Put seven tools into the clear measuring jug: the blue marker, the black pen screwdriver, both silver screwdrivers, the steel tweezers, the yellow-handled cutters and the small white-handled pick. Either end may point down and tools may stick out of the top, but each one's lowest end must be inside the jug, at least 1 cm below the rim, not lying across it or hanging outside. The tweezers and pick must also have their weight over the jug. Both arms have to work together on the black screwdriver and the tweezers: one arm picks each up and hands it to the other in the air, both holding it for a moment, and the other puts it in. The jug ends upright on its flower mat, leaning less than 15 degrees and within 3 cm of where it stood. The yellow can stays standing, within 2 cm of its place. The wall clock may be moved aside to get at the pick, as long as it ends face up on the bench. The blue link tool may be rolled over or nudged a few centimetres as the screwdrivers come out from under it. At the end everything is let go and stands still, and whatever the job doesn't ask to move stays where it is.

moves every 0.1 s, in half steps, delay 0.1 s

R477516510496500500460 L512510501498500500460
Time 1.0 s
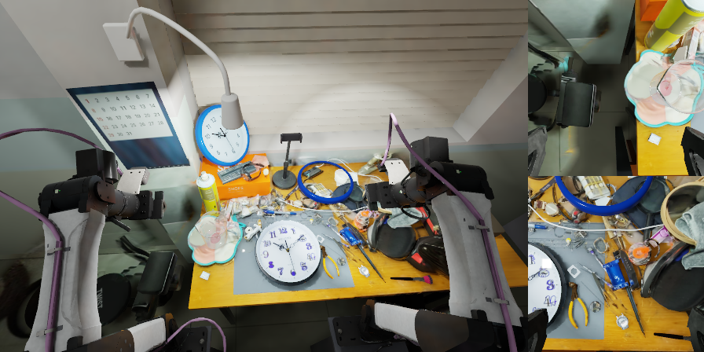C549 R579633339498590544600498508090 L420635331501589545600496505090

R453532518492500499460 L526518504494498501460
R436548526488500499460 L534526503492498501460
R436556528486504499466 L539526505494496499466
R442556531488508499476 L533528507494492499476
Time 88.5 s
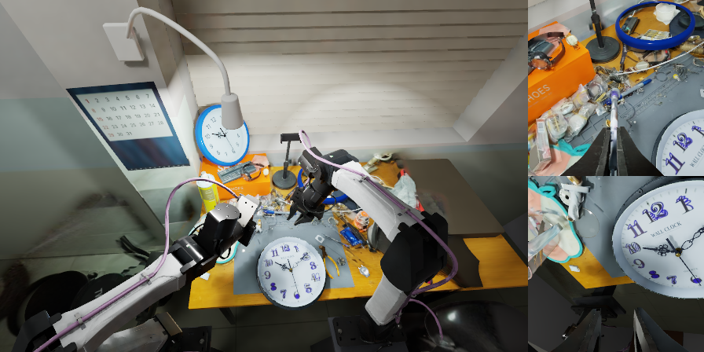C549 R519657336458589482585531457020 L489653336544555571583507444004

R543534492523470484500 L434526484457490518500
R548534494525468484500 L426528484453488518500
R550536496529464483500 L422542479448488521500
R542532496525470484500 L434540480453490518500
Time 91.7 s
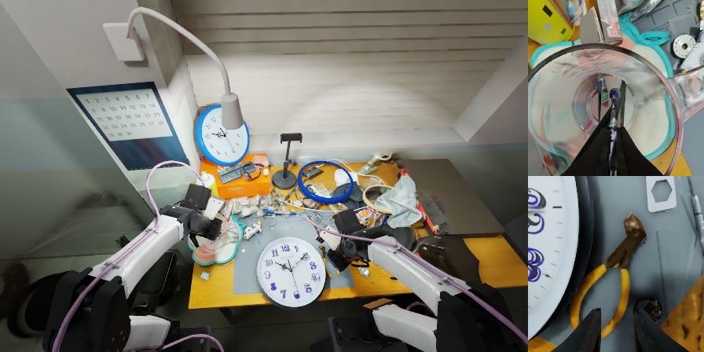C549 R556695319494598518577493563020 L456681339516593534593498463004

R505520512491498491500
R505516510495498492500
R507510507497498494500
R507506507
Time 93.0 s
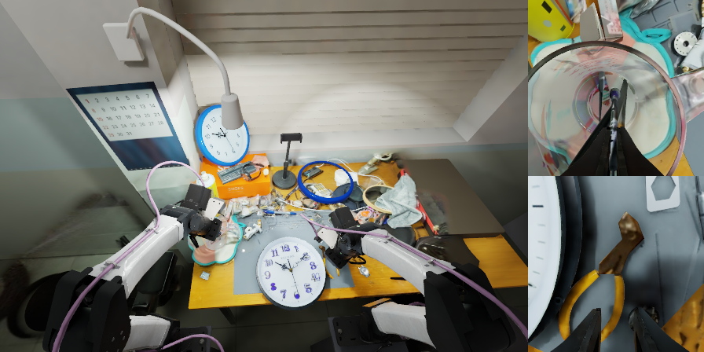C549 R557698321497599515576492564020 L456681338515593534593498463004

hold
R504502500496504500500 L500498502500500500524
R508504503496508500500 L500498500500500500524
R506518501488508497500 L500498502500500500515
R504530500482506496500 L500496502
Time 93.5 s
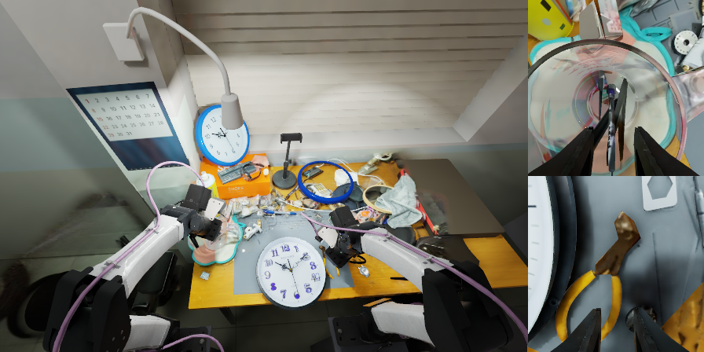C549 R558699321498599513577493563020 L456681338515593533593498463027

R502534498480504496500 L498474500
R500528498484504495500 L498456496
R500518500488504497500 L498444496
R500508500494504499500 L498452496
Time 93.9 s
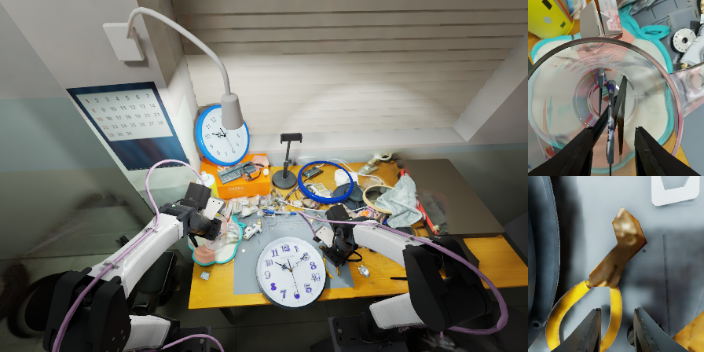C549 R557704322501600503577497564020 L456678338515593532593498464027

R500506498494504499500 L497458492
R502506496494504499500 L497462490
R502508496494504499500 L497460494
R501508494494504499500 L498460496
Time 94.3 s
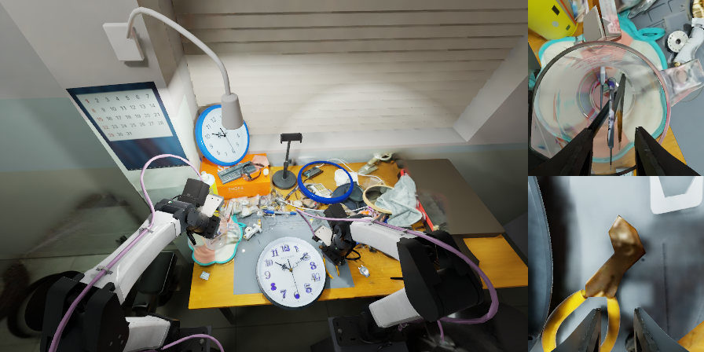C549 R557705322502600501577498564020 L456674337515594532593498464027

R501508492494504499500 L498462496
R501506494494504499500 L498464496
R502506496494504499500 L498464498
R502506496494504499500 L498464498
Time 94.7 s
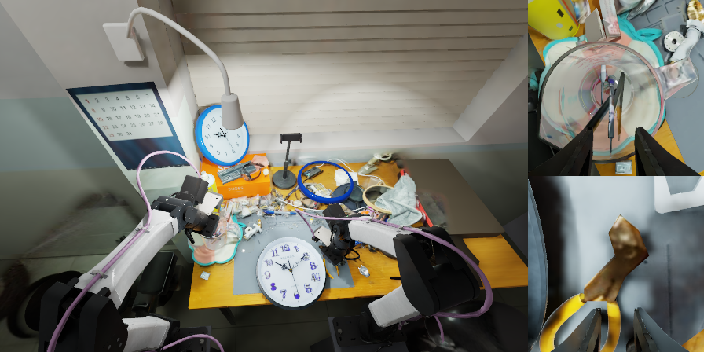C549 R557706322502600499577499564020 L456671336515594531593498464027

R501506492496504498500 L498470498
R501506490 L498476500
R503506490 L498480500
R503506490 L500482502506500497500
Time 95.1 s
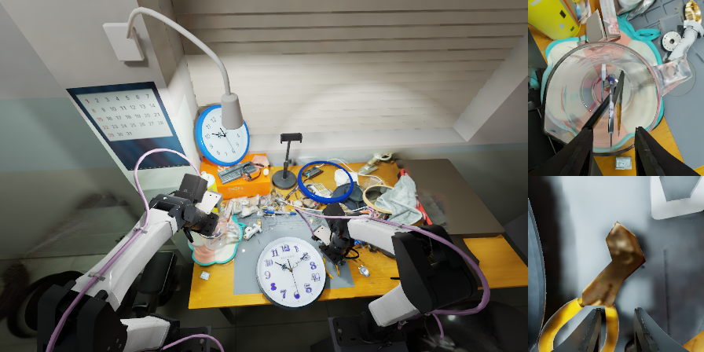C549 R557706323502600499577499563020 L456670336515594531593498464027

R505506490496504500500 L500480504506500497500
R503506488496504500500 L500480504506500497500
R503506488 L500482504506500497500
R503506488 L500488502
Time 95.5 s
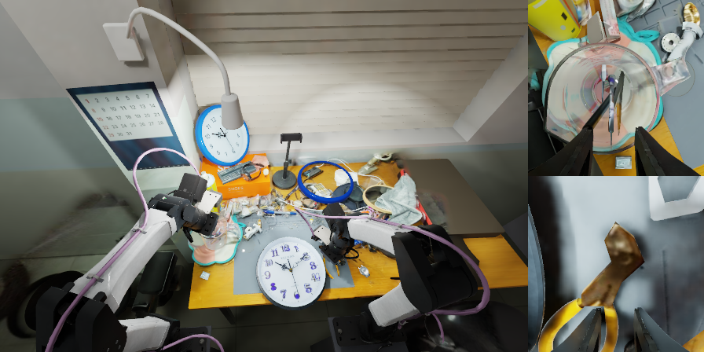C549 R557706323502600499578499563020 L456668336515593533593498464027

R503506488
R503506488
R503504488
R503504490
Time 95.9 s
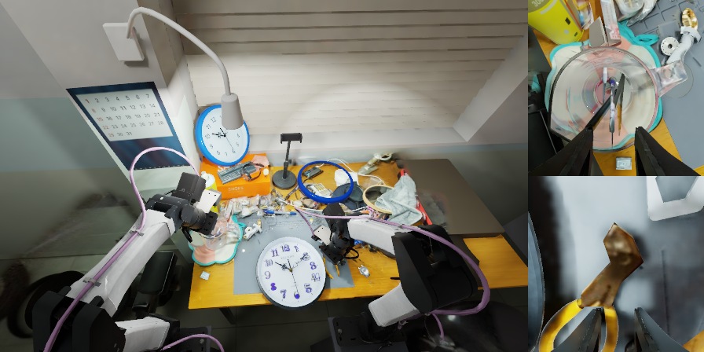C549 R557706323502600499578499562020 L456667336516593534593498463027

R505506490
R505504488496500498494
R503504490496500498494
R503504488494500499490
R503504488494498499491
R503502488494498499493
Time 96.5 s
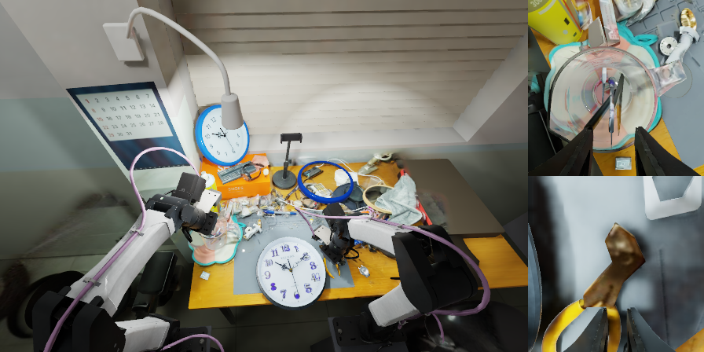C549 R557706323503600500579498562008 L456667336516593534593498463027

R501502488496498500495
R501502488496498500495
R501502488496498500495
R505486492496498500504 L475492486504508498500
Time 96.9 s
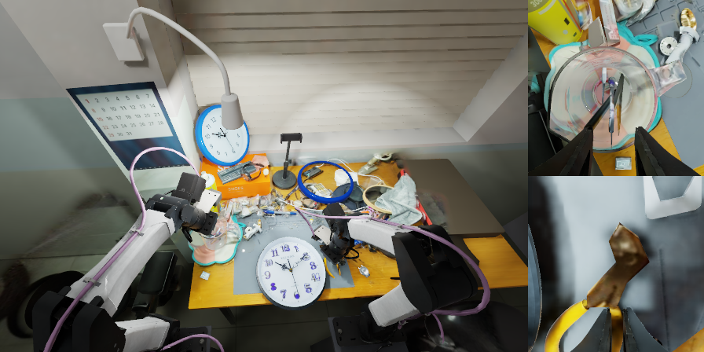C549 R557706323502600500579498562006 L456667336516593534593498463027

R512468497 L451482472510516495500
R512456501 L442478461511522493500
R507428509 L443482447509530493500
R498406518508496503500 L451488442507536493500
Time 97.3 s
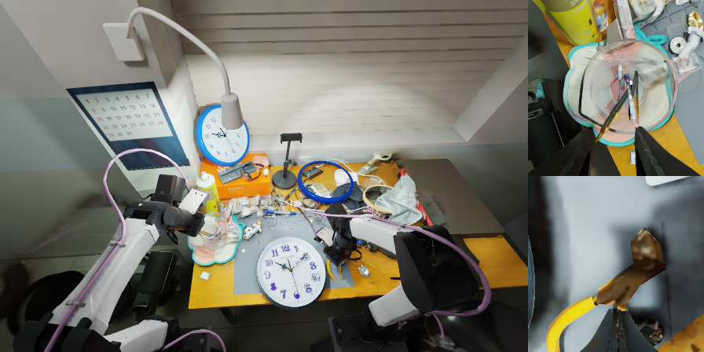C549 R560703321504600494579501561000 L445661333520589541592498460027

R500500500500500500500 L500500500500500500500
R500500500500500500500 L500500500500500500500
R501512494 L511504507
R495486516506500501500 L484498505502494500500
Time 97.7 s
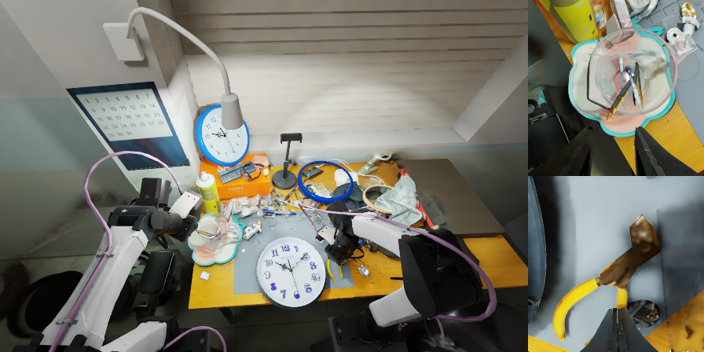C549 R560702319504600491579502561000 L443661331522589540590498457027

R494482523510500503500 L494498503
R494482523510500503500
R494482523510500503500
R492468527514514503530 L479490484508510497500
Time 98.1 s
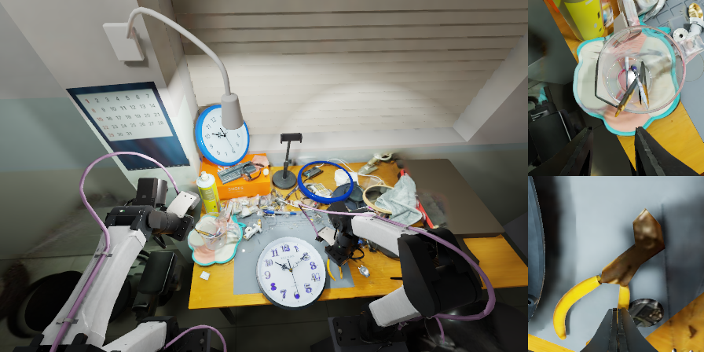C549 R560702319504600491579502561000 L442661331521589540591498458027

R491454533516528505530 L459482465511522493500
R490454529514528505515 L458484459509524493500
R490464521512534505500 L469492446507536491500
R491476515512538505500 L475496440505544490500
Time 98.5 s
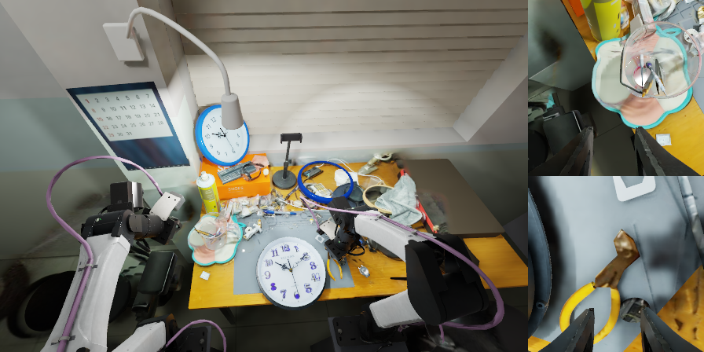C549 R559697324502600499586498551029 L433656328524585546589500454027

R491482513510534505500 L479496448505540490500
R489484517513534507500 L483490447507542489500
R490488519515534507500 L490484451509546487500
R490490521515534507500 L486484453509542485500
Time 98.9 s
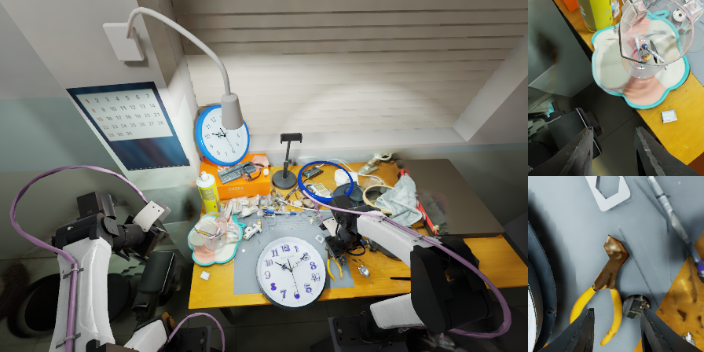C549 R559695325501600503594498535029 L424655320532583545582500442027

R491492517513524507500 L499490464507534487500
R489494517515530507500 L520494476505528488500
R486494519519538508500 L529496485503520490500
R484492525523546510500 L525498492499512490500
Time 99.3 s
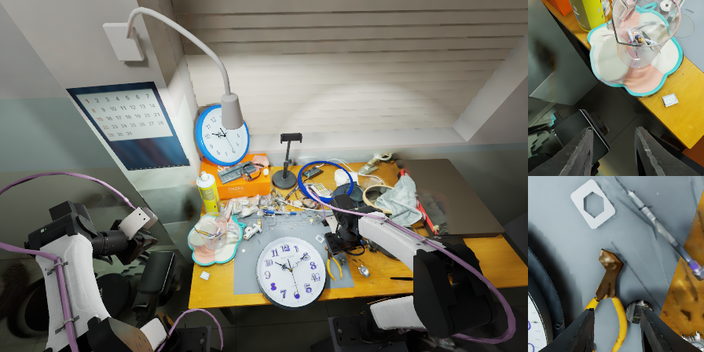C549 R558694328500600508598499520029 L421654316538581544574501433027

R483492532525550510500 L520498494499508490500
R488500527516536505500 L518498496499504490500
R494508521508522501500 L514500497497502490500
R497512514502512500500 L510500499497502494500
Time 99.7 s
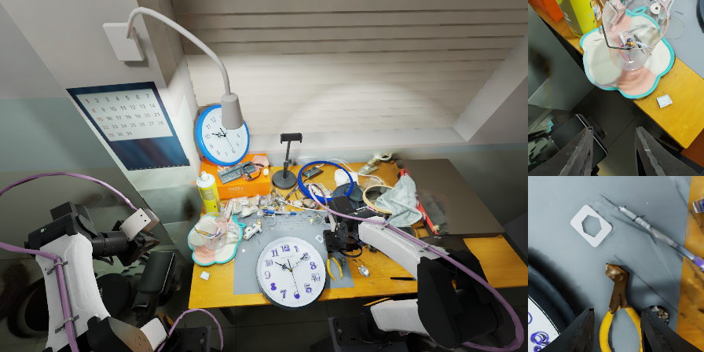C549 R556694330498599515600501501029 L422653316542580543573499431027

R499520510496506496500 L504502500
R499522510494504497500
R497518512496502496500
R497506516
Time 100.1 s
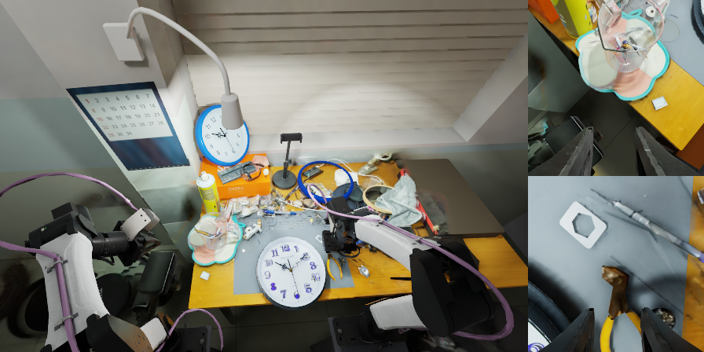C549 R556698329500600508600500498029 L423654316543580542572497431027

R496498520
R496494520506500499500
R496494520506500499500
R496496518
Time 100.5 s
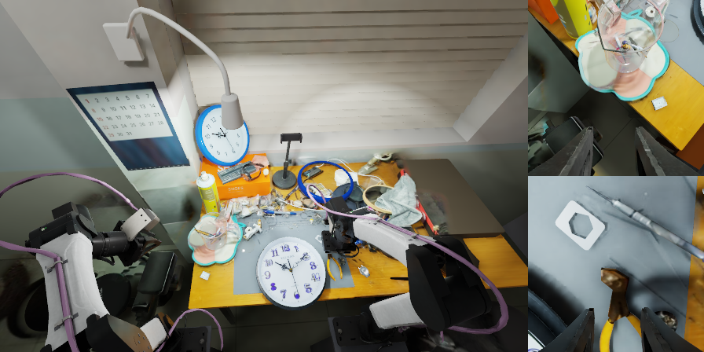C549 R556698330500600509600500498029 L423653316543580542572497431027

R497496516
R497498514
R499498510
R499498506
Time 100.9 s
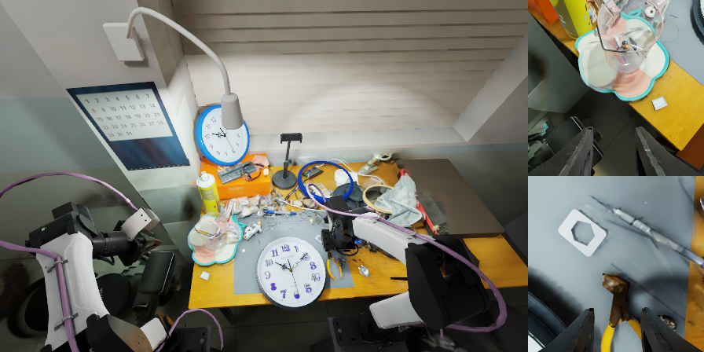C549 R556698331500599510600500498029 L423653316543580542572497431027

hold
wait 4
R501502486498498502500
R500504472498496504500
R500506472498496504500
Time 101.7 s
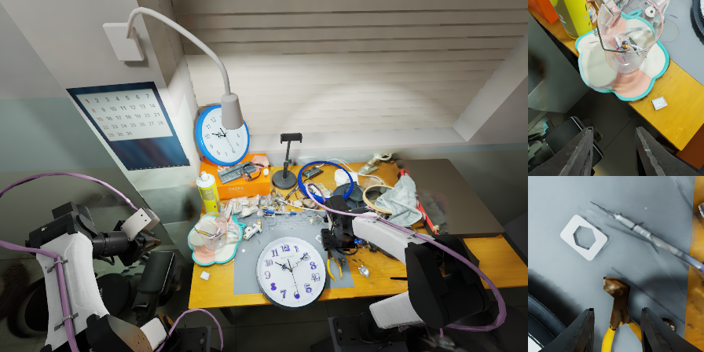C549 R556698331501599511600500498029 L423653316543580542572497431027

R500504476498496504500
R499516484490498503500
R499526486486498501500
R499532486484498499500
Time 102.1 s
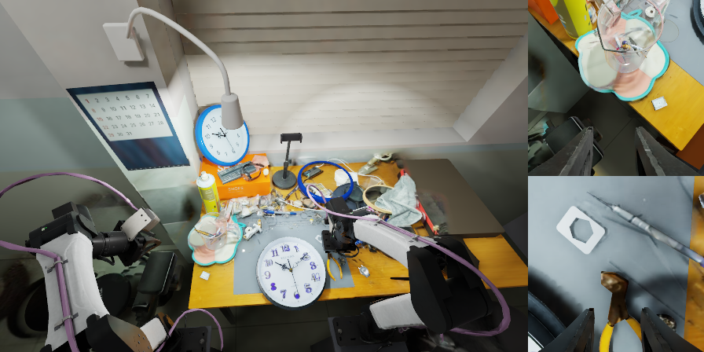C549 R556699329501600509600499498029 L423653316543580542572497431027

R497528492484498501500
R496520498488498501500
R494516501490498503500
R496512496492498503500
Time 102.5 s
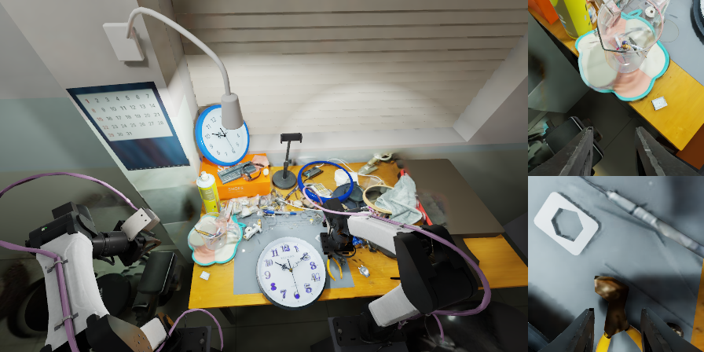C549 R556703329503600502600497498029 L423653316543580542572497431027

R497514494492498503500
R497516494490498503500
R497518494490498501500
R497512494492498503500
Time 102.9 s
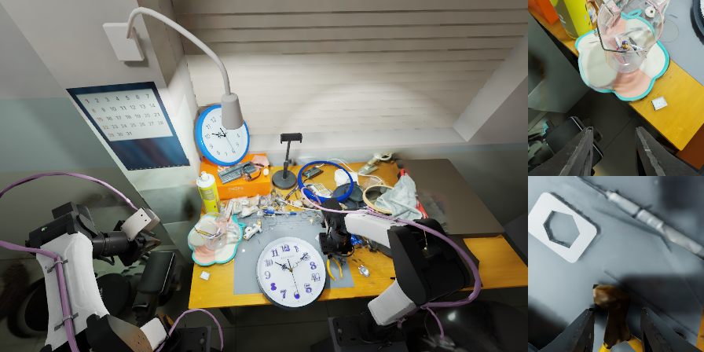C549 R556706329504600498600496499029 L423653316543580542572497431027

R497508492494498503500
R497508490494498503500
R499508490494498503500
R499508490494498503500
R499508490494498503500
R499508490494498503500
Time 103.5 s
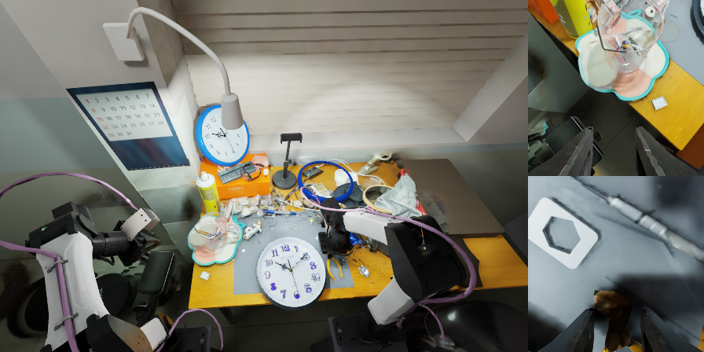C549 R556706330504600498600496499029 L423654316543580542572498431027

R499508490494498503500
R497506490
R497506490
R499506490
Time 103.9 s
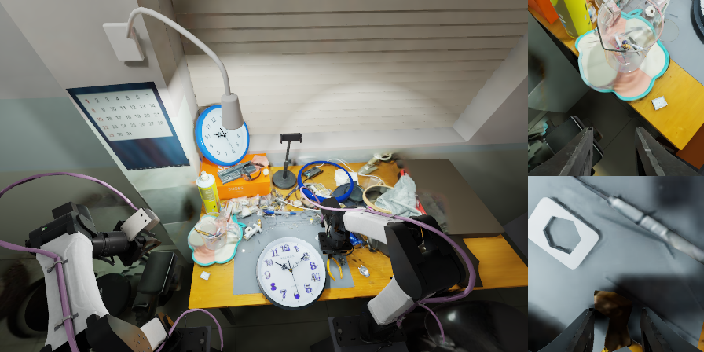C549 R556706330503600497600497499029 L423654316543580542572498431027

R499506490
R499506490
R499506490
R499506490496500502492
R499506490496500502492
R501506490496500500484
R503506490498500498486
R505502490498500498489
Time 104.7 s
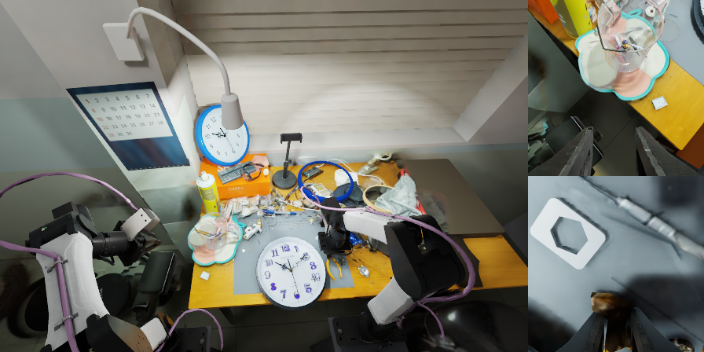C549 R555706330502600497600498500015 L423654316543580542572498431027

R505502490498500498490
R505502490498500498494
R505502490498500498494
R505502490498500498494
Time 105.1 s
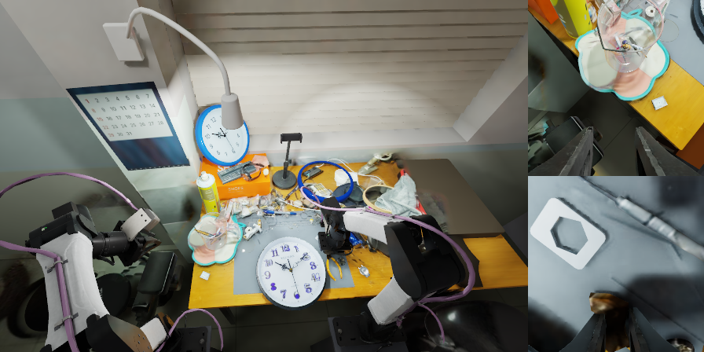C549 R555706330502600497600498500014 L423654316543580542572498431027

R505502490
R505502490
R505502490
R505502490
R505502490
R505502490
R505502490
R505502490
R505502490
R505502490
R505502490
R505502490
R503494492
R499486494
R498476498
R496466500500500498490
R494440504
R495418506
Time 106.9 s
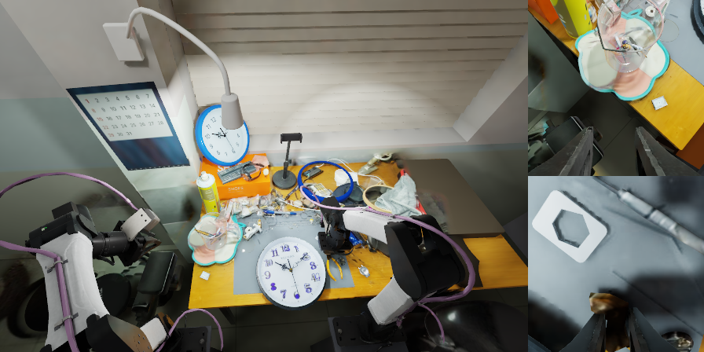C549 R555703330502600495600498500014 L423654316543580542572498431027

R497400506
R498390502506502499490
R501418494
R503448486
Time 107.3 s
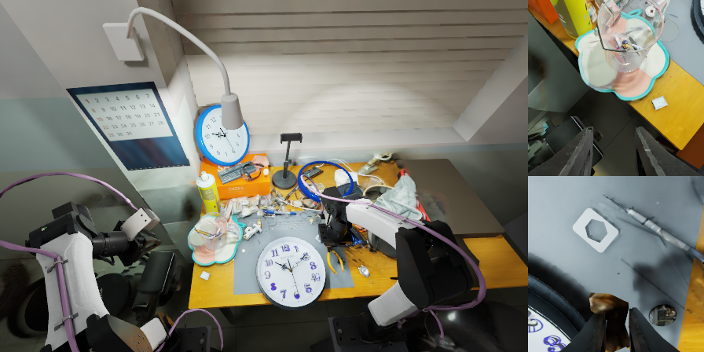C549 R554692332501600498600499501014 L423654316543580542572498431027

R505470484
R503476490
R502476496
R500476500506502499490
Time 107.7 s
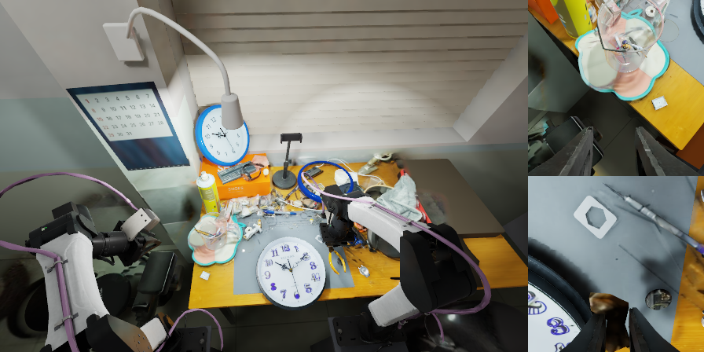C549 R554691330502600495600498501014 L423654316543580542572498431027

R500478502506502499490
R500482504
R503490506
R502498502
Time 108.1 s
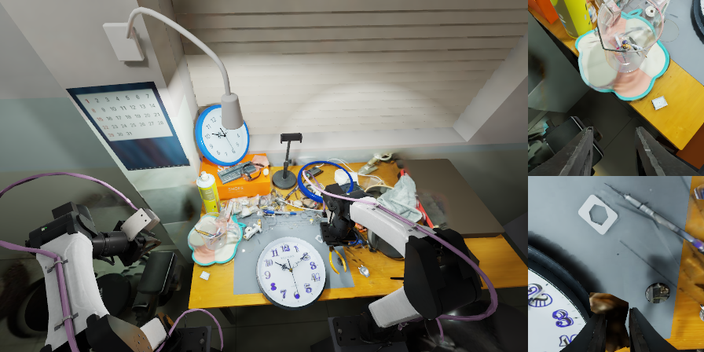C549 R554688330502600497600498500014 L423654316543580542572498431027

hold
hold
R467470509510492505490
R431440514521482508490
R401412521529476514490
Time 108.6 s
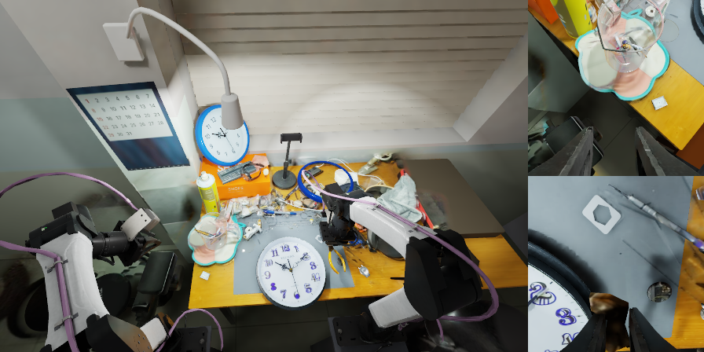C549 R550685330500600500600500504014 L423654316543580542572498431027

R393404521533476515490
R397408519531478513490
R399414517529480514490
R395418521531480513490
